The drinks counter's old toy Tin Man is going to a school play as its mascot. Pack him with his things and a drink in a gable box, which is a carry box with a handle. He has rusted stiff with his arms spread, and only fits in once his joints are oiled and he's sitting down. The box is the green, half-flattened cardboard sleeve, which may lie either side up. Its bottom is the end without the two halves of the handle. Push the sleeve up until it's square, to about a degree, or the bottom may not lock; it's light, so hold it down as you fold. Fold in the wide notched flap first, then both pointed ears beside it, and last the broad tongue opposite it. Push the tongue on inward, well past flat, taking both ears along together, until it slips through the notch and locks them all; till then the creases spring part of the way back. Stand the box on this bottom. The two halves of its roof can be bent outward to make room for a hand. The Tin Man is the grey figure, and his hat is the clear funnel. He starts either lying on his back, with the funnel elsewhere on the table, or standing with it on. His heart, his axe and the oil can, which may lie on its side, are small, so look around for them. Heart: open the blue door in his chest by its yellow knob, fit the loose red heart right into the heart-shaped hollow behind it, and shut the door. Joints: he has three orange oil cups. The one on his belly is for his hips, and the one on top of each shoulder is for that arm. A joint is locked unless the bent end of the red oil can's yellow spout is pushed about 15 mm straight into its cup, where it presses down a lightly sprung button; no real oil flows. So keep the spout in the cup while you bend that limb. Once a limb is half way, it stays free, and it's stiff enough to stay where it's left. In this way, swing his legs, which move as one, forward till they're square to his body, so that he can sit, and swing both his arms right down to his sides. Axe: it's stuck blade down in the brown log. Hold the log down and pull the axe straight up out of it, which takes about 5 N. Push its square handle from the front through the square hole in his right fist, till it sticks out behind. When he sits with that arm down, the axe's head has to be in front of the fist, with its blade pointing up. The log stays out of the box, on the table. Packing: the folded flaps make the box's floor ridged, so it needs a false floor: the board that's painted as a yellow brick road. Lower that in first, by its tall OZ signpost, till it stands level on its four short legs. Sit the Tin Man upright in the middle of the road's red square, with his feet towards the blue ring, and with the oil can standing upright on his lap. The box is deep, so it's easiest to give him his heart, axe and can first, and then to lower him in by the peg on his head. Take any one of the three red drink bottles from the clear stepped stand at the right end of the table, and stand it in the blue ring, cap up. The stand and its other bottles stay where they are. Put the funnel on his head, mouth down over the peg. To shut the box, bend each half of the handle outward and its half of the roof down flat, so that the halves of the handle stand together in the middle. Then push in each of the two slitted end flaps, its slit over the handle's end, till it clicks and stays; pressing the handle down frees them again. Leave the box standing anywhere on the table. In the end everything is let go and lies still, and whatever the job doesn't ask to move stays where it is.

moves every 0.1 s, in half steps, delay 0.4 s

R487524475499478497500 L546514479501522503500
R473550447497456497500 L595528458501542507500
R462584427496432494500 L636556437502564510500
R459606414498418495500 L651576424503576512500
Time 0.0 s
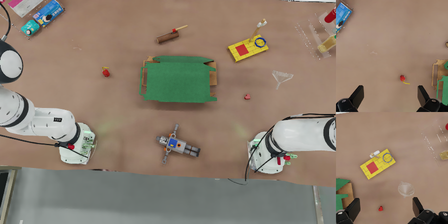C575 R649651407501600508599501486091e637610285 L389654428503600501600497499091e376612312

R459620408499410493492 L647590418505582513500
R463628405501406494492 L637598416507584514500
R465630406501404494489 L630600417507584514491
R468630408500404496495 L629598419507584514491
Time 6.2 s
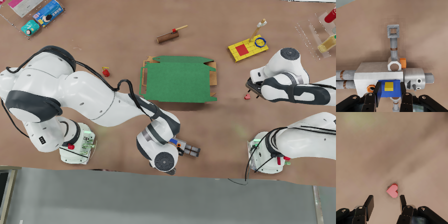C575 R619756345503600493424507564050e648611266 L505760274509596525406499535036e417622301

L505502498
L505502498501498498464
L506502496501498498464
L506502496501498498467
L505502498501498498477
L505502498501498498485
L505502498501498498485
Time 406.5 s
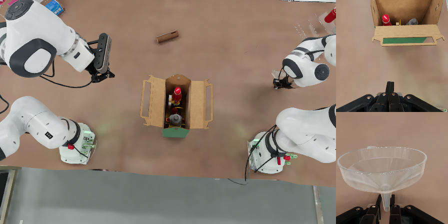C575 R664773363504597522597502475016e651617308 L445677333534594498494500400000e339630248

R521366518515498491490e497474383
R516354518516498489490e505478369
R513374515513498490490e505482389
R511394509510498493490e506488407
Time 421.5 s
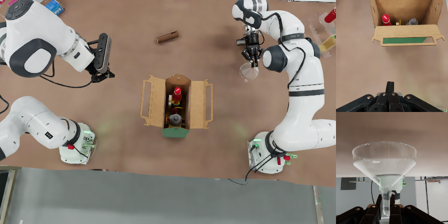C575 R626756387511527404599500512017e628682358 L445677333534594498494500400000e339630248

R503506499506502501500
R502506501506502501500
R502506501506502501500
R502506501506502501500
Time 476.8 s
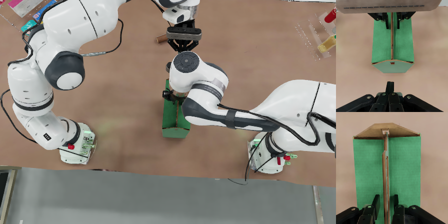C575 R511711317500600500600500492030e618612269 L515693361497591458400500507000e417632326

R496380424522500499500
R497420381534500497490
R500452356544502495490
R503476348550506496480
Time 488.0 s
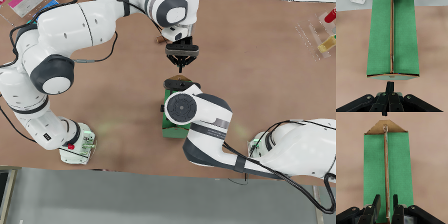C575 R510700304504597525600498491024e621617248 L514703352498590457400501506000e412626321

R497526507
R498526505
R499528506
R499530506
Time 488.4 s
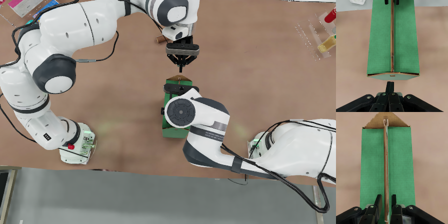C575 R510704303504597525600498492021e620617248 L514703352498590457400501507000e413627322

R498526505
R498520505
R498514505
R498510505
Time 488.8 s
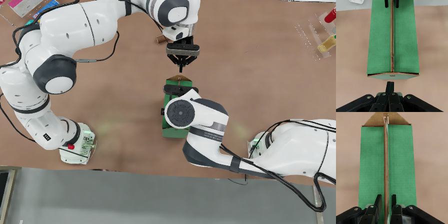C575 R510707303504597526600498492021e620617248 L514703352497591458400500507000e413627322

R498510505
R498510505
R500508504
R502506501
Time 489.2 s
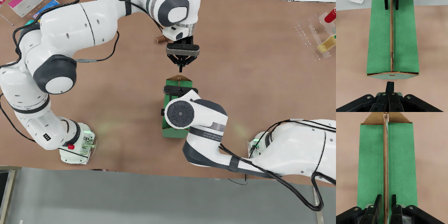C575 R510708304504597525600498493021e619617248 L514704352497591458400500507000e413627322

hold
hold
hold
hold
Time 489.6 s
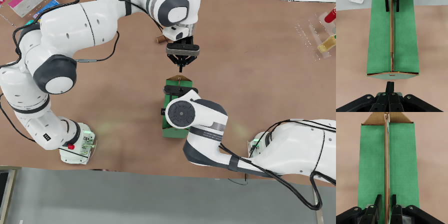C575 R510709304503597526600499493021e619617248 L514704352497591458400500507000e413627322

hold
hold
hold
hold
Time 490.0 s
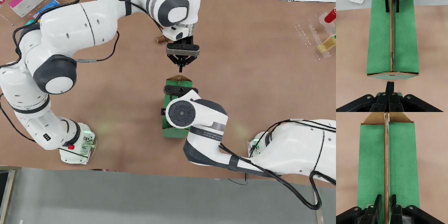C575 R509710304502597525600500492021e619617248 L514704352497591458400500507000e413627322

hold
hold
hold
hold
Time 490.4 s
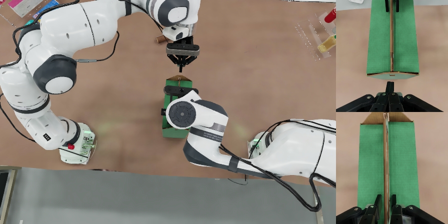C575 R510709304502596526600500492021e620617247 L514704352497591458400500507000e413627322

hold
hold
hold
hold
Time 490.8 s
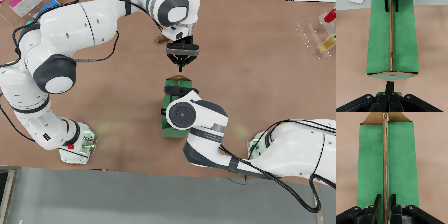C575 R510709304502596526600500492021e620617247 L514704352497591458400500507000e413627322

R500506500498498499495
R500512500498498499495
R500514500
R498516499
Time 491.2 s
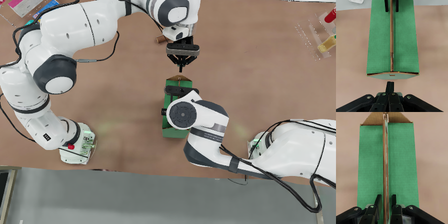C575 R510709304502596526600500492021e620617247 L514704352497591458400500507000e413627322

R497518497
R495516496
R494512493
R493508495
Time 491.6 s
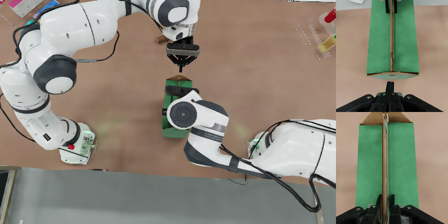C575 R510710305502596526600500493016e620617247 L514704352497591458400500507000e413627322

R493506495
R493506495
R493506495
R493506495
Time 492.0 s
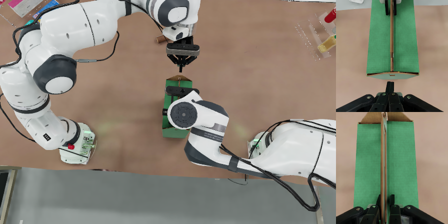C575 R511711305502596526600500493016e620617247 L514704352497591458400500507000e413627322

R493506495
R495506498
R496504500
R497502501
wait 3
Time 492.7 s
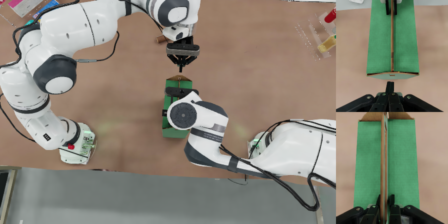C575 R510712304502597526600500493016e620617247 L514704352497591458400500507000e413627322

hold
hold
hold
hold
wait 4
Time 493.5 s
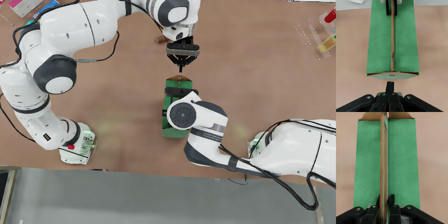C575 R510712304502597526600500493016e619617247 L514704352497591458400500507000e413627322

hold
R498500499
R500502500
L499500493
L498500484
L498500480
L494500478
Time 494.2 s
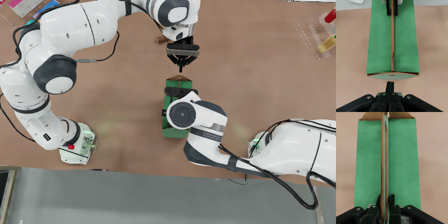C575 R510713304502597525600500493016e619617248 L514704352497591458400500507000e413627322

L493500477
L492500479
L492500479
L494502480
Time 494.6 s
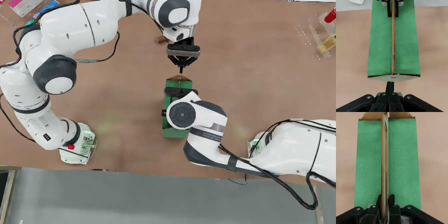C575 R510713304502597525600500493016e619617248 L515704350497591458400500508000e413627322

L494502480
L495504481
L497504481
L497504481
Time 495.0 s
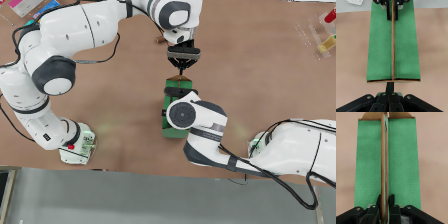C575 R510713304502597525600500493016e619617248 L514704348495590457400499508000e413626321

L497506481
L497506481
L498504484
L499502487
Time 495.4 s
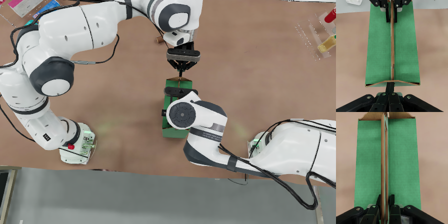C575 R510713304502597525600500493016e619617248 L514704346495590458400498508000e412625320

L498500490
L500500491
L499500493
L499500493
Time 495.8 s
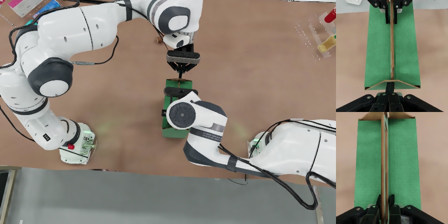C575 R510713304502597526600500493016e619617248 L514705345495591458400498508000e412625319

L501500494
L501500494
L501500494
L500498496
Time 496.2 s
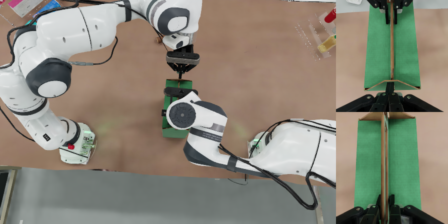C575 R510713304502597526600500493016e619617248 L514705344495591458400499508000e411624319

L502498496
L502498496
L501500492
L500502489
R500490500500500500505 L501504487
R500482500500500500505 L500506485
R498472499500500500508 L501504487
R498464499500500500505 L500504489
R499434497 L501502492
R502410495 L501500494
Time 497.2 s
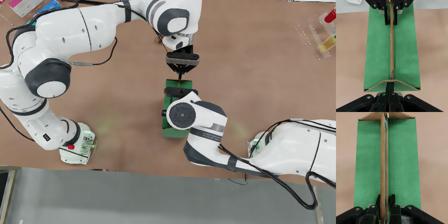C575 R510713304502597526600500493021e619617248 L513705344495591458400499508000e411624318

R506406492 L501500494
R505398478 L501500494
R508398466504498495500 L501500494
R509412465504496495500 L501500494
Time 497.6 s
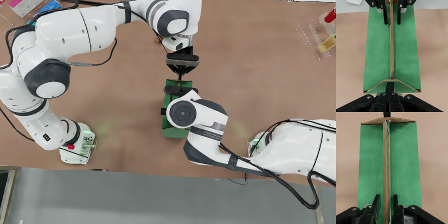C575 R509708305501597526600501492026e620617248 L513706343495591458400499508000e411624318

R509434445511496496492 L500500496
R509454425515498496492
R510468422515500496495
R509482414518500495490
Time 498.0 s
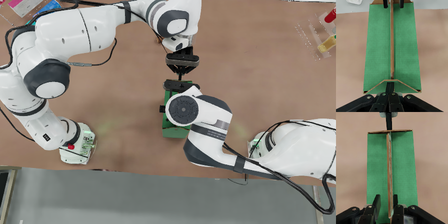C575 R508696303500596526600502492026e622617247 L513706342496591458400499508000e411623318

R510490417519502495490
R509496425518502495493
R510492448513502495500
R510502467511502494493
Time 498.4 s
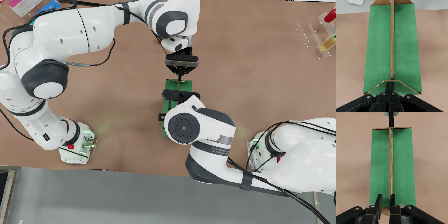C575 R507693292500595532600502493015e624619241 L513706342497591458400500507000e410623317

R510508482509502495493
R510516487506502496495
R508518492504502495500
R505516493505502498500
